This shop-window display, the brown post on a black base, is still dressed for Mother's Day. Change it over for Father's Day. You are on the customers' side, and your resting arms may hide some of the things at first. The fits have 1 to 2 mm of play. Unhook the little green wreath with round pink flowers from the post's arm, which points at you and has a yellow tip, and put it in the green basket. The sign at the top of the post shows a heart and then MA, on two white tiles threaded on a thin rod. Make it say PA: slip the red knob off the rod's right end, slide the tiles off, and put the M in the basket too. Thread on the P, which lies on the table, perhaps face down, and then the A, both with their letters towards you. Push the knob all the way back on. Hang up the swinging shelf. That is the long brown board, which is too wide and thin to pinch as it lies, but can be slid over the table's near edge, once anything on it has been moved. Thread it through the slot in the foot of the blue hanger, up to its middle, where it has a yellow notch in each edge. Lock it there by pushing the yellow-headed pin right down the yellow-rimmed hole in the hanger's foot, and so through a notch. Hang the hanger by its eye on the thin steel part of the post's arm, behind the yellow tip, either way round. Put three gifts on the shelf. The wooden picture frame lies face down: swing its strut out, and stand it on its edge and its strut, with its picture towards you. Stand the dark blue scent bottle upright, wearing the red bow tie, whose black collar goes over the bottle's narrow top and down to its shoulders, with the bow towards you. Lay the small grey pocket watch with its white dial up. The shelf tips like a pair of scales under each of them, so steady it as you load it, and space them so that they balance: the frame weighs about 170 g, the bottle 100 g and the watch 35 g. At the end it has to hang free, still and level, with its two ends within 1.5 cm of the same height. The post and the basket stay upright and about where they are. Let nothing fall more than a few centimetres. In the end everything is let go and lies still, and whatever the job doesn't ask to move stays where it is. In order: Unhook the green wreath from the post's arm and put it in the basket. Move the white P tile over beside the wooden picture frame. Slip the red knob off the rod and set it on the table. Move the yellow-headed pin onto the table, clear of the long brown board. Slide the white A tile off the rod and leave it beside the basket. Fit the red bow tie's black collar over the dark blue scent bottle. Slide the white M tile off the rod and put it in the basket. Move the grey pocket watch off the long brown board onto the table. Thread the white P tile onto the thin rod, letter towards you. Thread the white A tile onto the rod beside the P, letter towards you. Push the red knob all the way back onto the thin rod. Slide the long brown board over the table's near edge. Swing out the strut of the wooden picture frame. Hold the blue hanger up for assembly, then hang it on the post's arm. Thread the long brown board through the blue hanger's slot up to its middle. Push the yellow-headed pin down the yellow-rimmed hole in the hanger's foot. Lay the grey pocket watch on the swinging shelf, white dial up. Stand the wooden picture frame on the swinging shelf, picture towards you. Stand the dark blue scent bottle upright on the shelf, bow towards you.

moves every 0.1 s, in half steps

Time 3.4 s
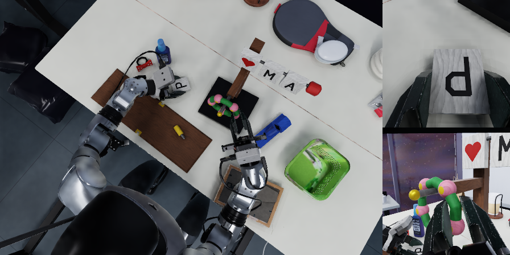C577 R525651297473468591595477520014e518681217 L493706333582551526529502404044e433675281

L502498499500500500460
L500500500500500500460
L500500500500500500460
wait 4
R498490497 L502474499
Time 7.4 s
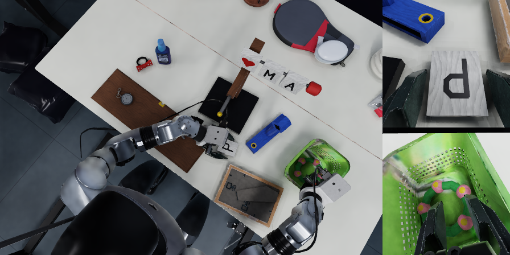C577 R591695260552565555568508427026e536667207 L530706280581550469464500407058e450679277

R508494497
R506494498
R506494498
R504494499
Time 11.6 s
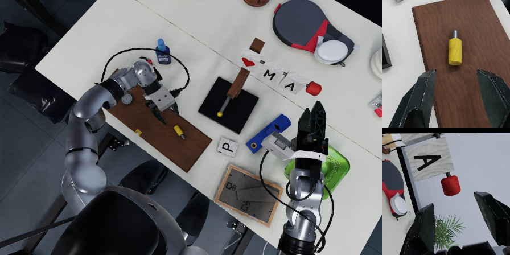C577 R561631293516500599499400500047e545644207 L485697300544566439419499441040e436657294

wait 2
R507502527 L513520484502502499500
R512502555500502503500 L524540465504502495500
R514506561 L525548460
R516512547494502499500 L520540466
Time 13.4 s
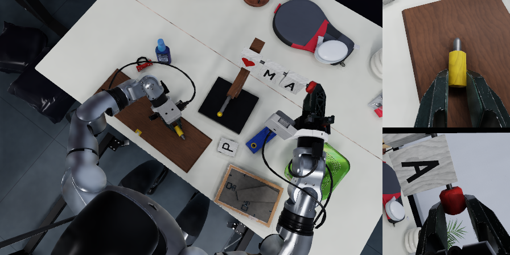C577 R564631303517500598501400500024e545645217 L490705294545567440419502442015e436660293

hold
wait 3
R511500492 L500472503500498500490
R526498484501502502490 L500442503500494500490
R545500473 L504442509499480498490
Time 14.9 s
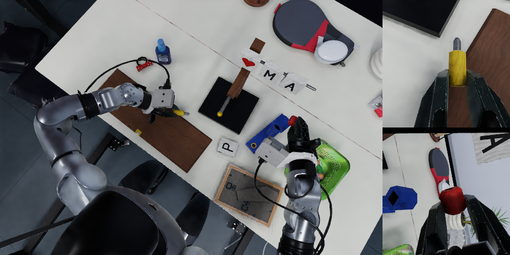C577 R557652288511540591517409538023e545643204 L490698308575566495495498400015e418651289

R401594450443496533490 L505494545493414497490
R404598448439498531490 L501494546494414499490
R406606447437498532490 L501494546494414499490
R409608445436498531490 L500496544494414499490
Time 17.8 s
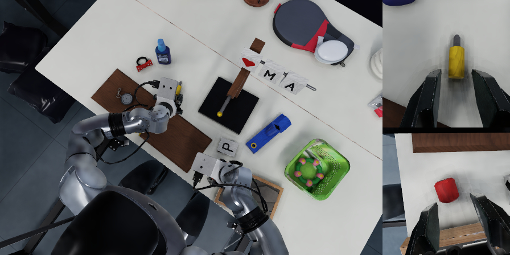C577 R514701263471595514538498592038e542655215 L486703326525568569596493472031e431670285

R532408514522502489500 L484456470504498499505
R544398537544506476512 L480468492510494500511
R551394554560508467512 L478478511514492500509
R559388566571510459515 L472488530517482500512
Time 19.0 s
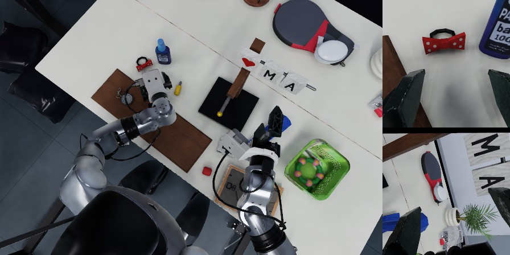C577 R545646293528522594513403519079e545646210 L465701341468546583593500536062e439676281

R557406545558514464500 L472496520509482506500
R536440526534510476500 L492494506504496502500
R517470510515506487500 L500496503
R506488501505502494500 L501496502
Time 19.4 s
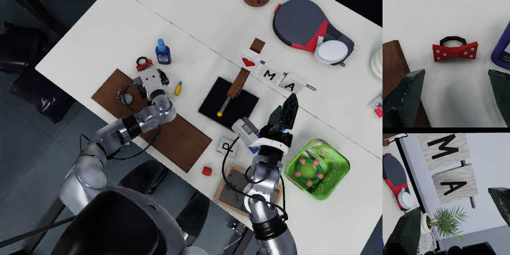C577 R550637298533500594501400500079e544648213 L463701342463543582591500540062e441677281

R503490500 L501496502
R503492500 L501496502
R503492500 L501496502
R502492499
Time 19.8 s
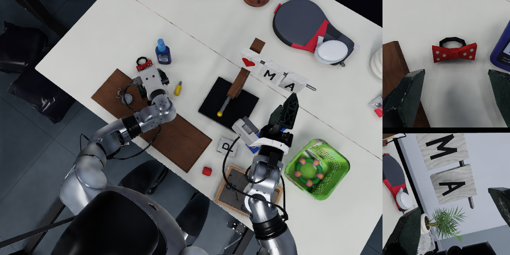C577 R551637298533499594500400499079e544648213 L463700342464543583591500540062e441677281

R502494499
R502496499
R502496499
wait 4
R509498526 L491510519
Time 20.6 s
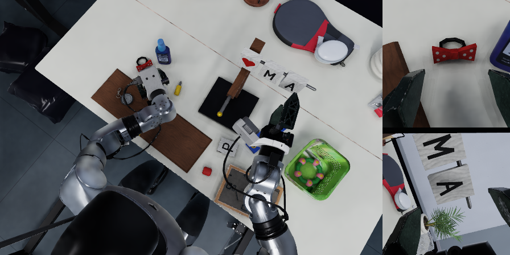C577 R551636298533498594500400498079e544648214 L463700342464543583592500540062e441676281

R520498552 L482518537
R522504558 L477522543
R521512547494502502500 L477520536
R510510525496500501460 L483518527
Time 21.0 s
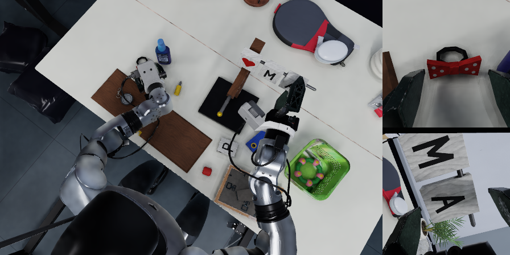C577 R554635307534498594500400498072e544648221 L460703349464542583592501540062e442675283

R505506511497500500460 L486516522
R498506504497498500460 L489510513499496498460
R497504502498500501460 L495508503499496498460
R497502502498500501460 L499506498499498498460
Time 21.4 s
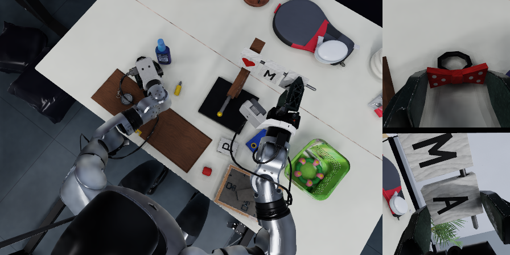C577 R555636307534499594500400499056e543648222 L458704351463542583591501541053e443674283

R497502502498500501460 L500506497499500498460
R497502502 L500506497499500498460
R497502502 L500506497
R497502502 L500506497
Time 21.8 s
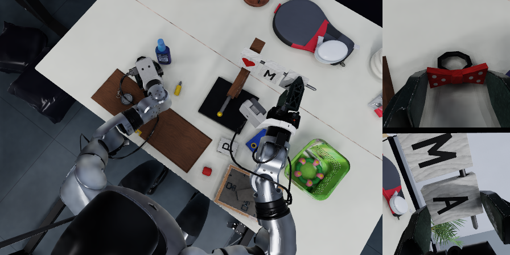C577 R555636307535499594500400499056e543647222 L458704351463542583591500541053e443674283

R497502502 L499506498
L499506498
L499506498
L499504498
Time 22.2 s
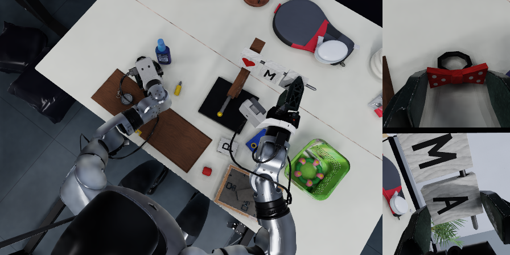C577 R555636307535499594500400499056e543647222 L458704351463542583591499541053e443675283

L499504498
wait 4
R513500491500500500508
R527498483
R545498473
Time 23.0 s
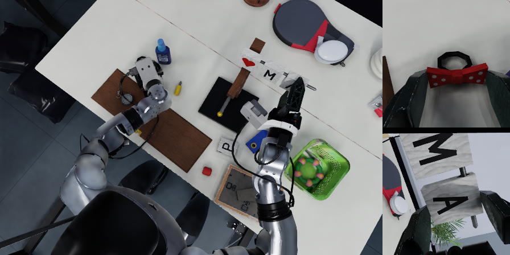C577 R556636306533500594499400500056e544647220 L458704351463542583591499541053e443675283

R559496465
R562496463
R564496462
R565496464
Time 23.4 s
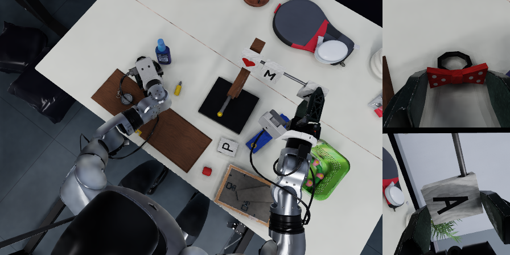C577 R566636301533500594499400501056e545645214 L458704351463542583591499541053e443675283

R565496464
R545496473
R527496483
R507490493
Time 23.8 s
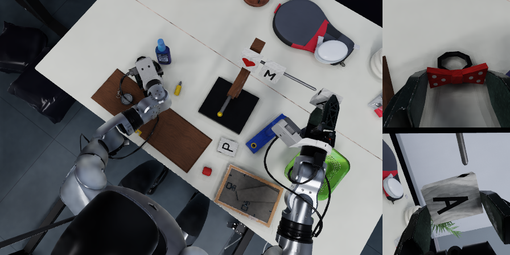C577 R572637298533501594499400502056e545644212 L458704351463542583591499541053e443675283

R508490494
R505490494
R507490493
R505492494
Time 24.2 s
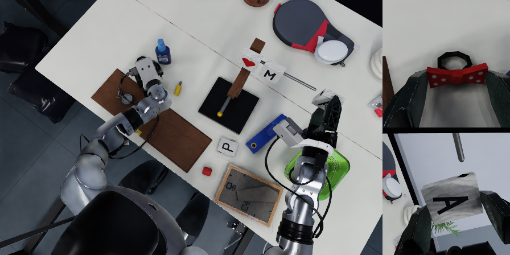C577 R573636297534500594500400500056e545644211 L458704351463542583591499541053e443675283

R503496498
hold
hold
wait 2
R506508488498504504490 L500474500
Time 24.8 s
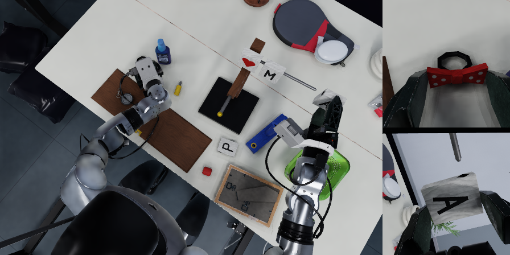C577 R573636297534500594500400500056e545644211 L458704351463542583591500541053e442674283

R514514478496506508490 L500446500500502500490
R507538451489518525490 L499412496506516501490
R494560433483528542490 L500392493511528502490
R480582413477538558490 L507374483514550502490
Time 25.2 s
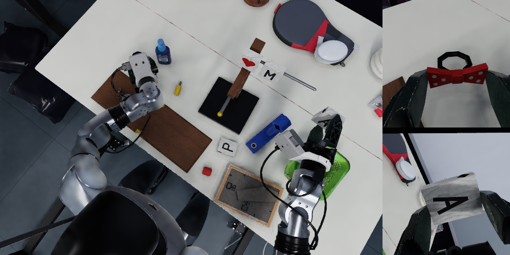C577 R575645287545515588517402507056e544644204 L456692350471541587595503530053e432671284

R478586403476544563490 L509358479517564503490
R477592396473548566490 L524364483520566503490e413442495
R479600395472548567490 L547388484520562500490e448454496
R479600392470548568490 L562418500522544497490
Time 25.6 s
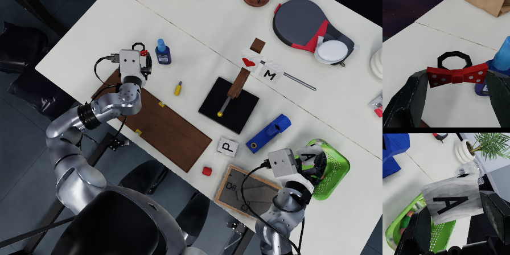C577 R571662268555549567558419512056e543644196 L461674347505533594600506493053e419663284

R480602389470548568490 L562436515524530495490
R480600389472548567490 L572458522524520495490
R481602391472548567490 L569474527525512497490
R495600393471544570490 L548496522519506499490
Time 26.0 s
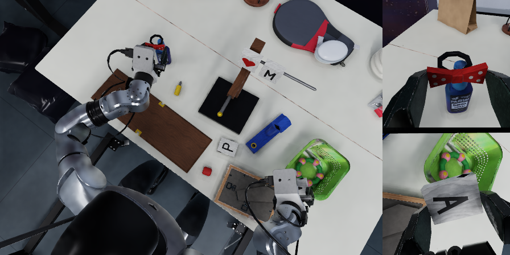C577 R568681249543580540587451503056e541646192 L474670349520523595598504479053e424664287

R511600394471540573490 L522506517516500498490
R535592404472530571490 L501500512512498499490
R550586415476520569490 L499486508509498496490
R545582436482512550490 L496478508508496497490
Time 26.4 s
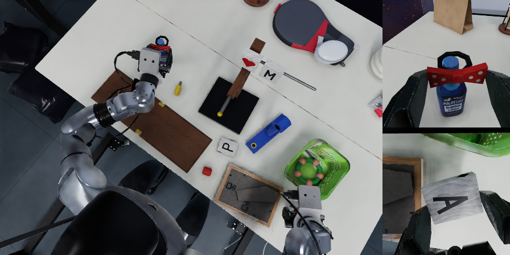C577 R573695235512596524599490490056e541645192 L476673350521521595597505477053e426666286

R531584446483506532490 L496478508508496497490
R508568463487502516490 L496478508508496497490
R507546478491500504490 L496476508508496497490
R501524487494498499517 L496480505505498497490
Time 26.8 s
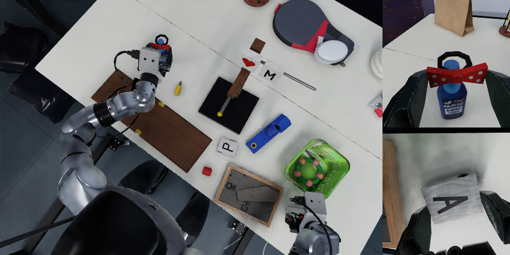C577 R576705231502598519599500488058e542649196 L476672351520519596597505478053e426666287

R499514491496498501517 L495486503
R500506490496500501512 L497490502
R501504492
R500504493
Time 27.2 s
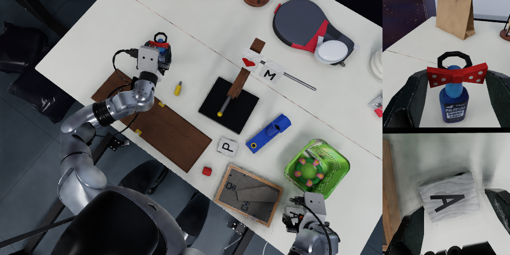C577 R576706230502598519599500488072e542650196 L476670351520518596598505479053e426665287

R498504494
R497504495
R498502497
hold
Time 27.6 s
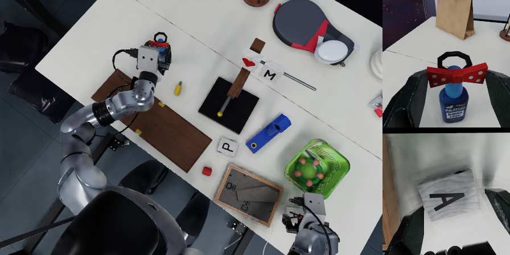C577 R576706230502598518599500488072e542649196 L476670351520518596598505479053e426665287

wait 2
R504476502 L500506500503498500490
R506450505 L502512499
R503428515505498494500 L500520500
R496420522511496487500 L499526498
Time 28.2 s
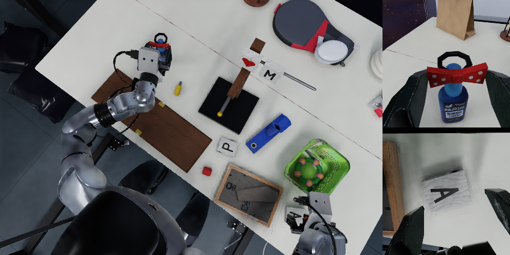C577 R577698230504598518599498489072e542646195 L476672351519517597598504480053e427666286

R476410552525490470500 L498532501
R462400574538484453500 L500538500
R447390592547476442500 L500544500
R448376603554474437500 L500546500
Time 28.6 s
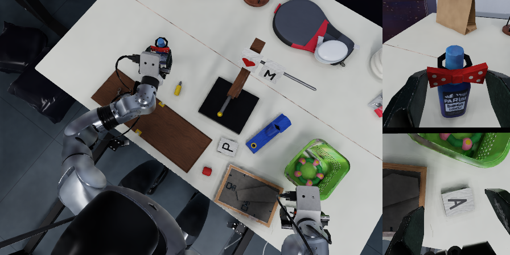C577 R570683241526589537596474496072e540641188 L476678351519517597598504480053e427669285

R452368612553468433500 L500540500
R451382606546466433500 L500536500
R451400606538462433505 L500522500
R446420607531460436505 L502514499
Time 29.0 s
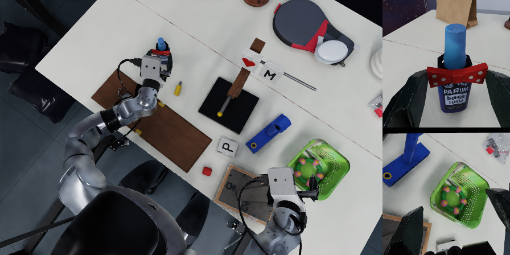C577 R562662261545559567578438503075e541643191 L476682352519517597598504480053e428671283

R449430608525458435500 L500506497
R446442607522456438500 L502506496
R448448606519456437500 L502506496
R447446609521456436500 L502506496
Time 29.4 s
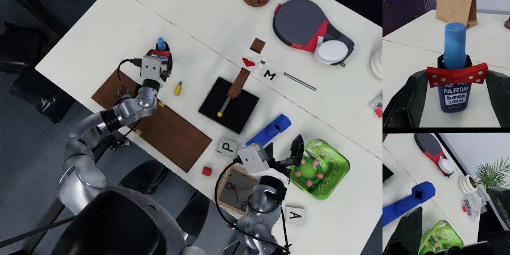C577 R551649281540529587546412508076e544642202 L476683352519517597598504480053e428671283

R451440611522458435500 L500504497
R453444610522458435500 L500504497
R458450596520462442500 L502504499
R465454582517468448500 L502504499
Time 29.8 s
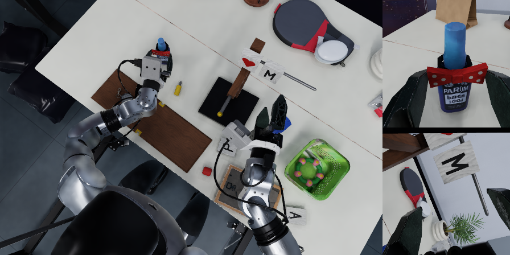C577 R543639299523506597511401503076e545641213 L476683351519516597598505480053e428671283

R480470548511480467500
R492482523506490484500
R499490506504498495500
R497486502
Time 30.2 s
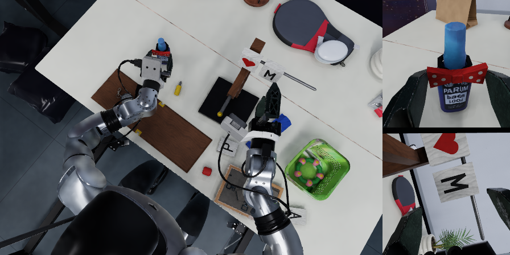C577 R541638303517502599501400502076e545641216 L476683351519516597598505480053e428671283

R497486502
R497486502
R497488502
R498490501
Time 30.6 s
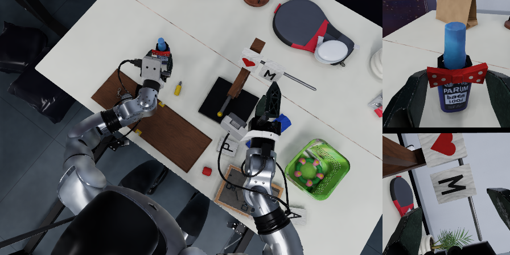C577 R541637304517501599500400501076e545641216 L476683351519516597598505480053e428671283

R500494500
hold
hold
hold
hold
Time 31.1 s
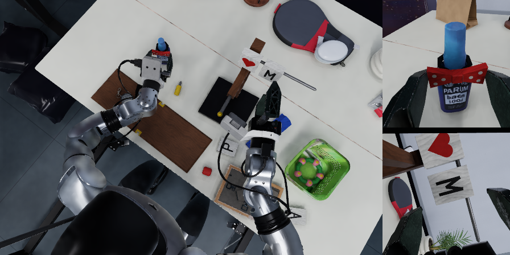C577 R541636304516500599500400500076e545641217 L476683351519516597598505480053e428671283

R507500527 L500502500500502500516
R512500555 L500502500500502500516
R511504561 L500500500500500500514
R516510547 L500488503
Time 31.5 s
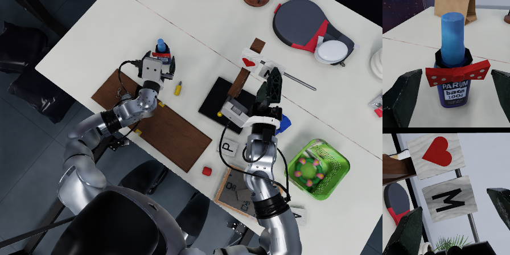C577 R542635312516499599500400499076e544642223 L476685351520518596598506479068e428671283

R513508525497504500460 L500488503
R505506511497502500460 L501488502
R501502502497500500460 L501490502
R500502500498500501460 L500492503
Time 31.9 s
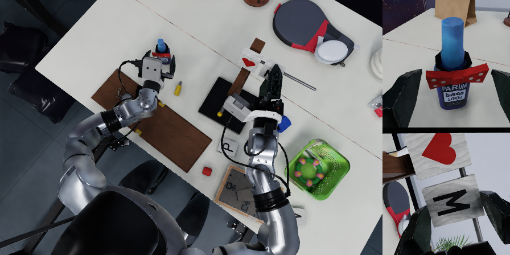C577 R543636314517499599500400499056e543642226 L476684351520517597598505479068e428671283

R500502500498500501460 L498496501
R502502499500500500460
hold
hold
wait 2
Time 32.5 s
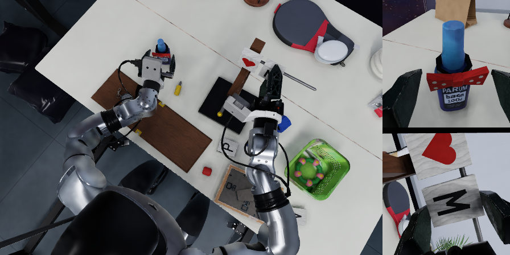C577 R543636314517499599500400499056e543642225 L476683351519517597598505480068e428671283

R513498494500500500508
R527496486
R541496475
R551496471
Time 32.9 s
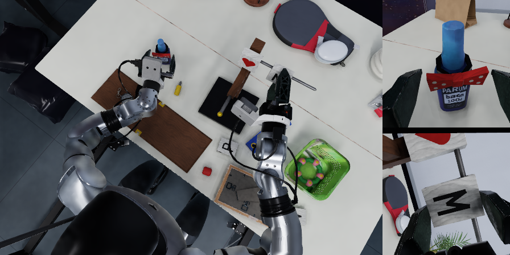C577 R549636311517500598499400500056e544641222 L476683351519517597598505480068e428671283

R554498469
R551498468
R557498467
R556498468
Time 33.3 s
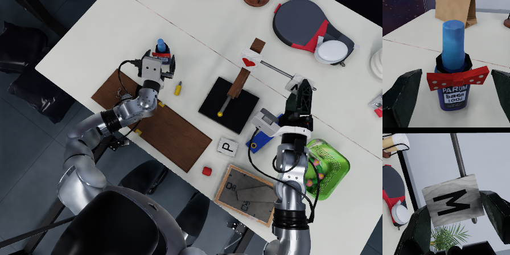C577 R559636305517500598499400500056e545640216 L476683351519517597598505480068e428671283

R557496467
R559498465
R559498465
R559498465
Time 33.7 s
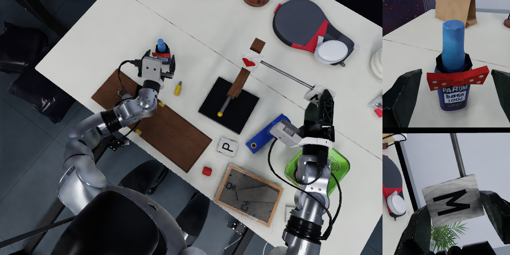C577 R569636299517500599499400500056e545639213 L476683351519517597598505480068e428671283

R537500476
R518498487
R502496496
hold
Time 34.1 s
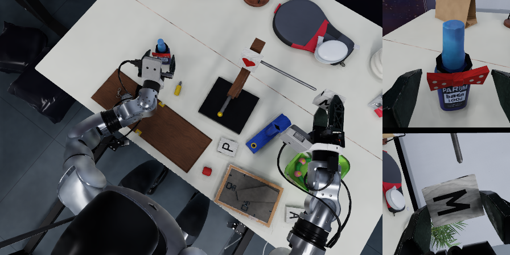C577 R572636297517500599499400500056e546639213 L476683351519517597598505480068e428671283

hold
hold
hold
hold
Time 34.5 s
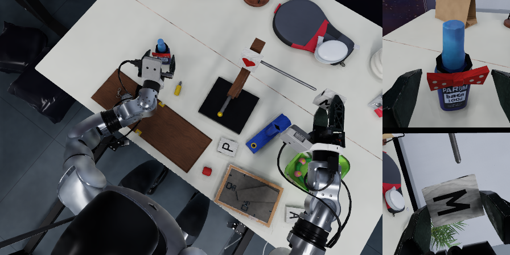C577 R572635297517500599500400500056e546639212 L476683351519517597598505480068e428671283

hold
hold
R510506493499502506490
R520514486497506510490
R524532475495516528490
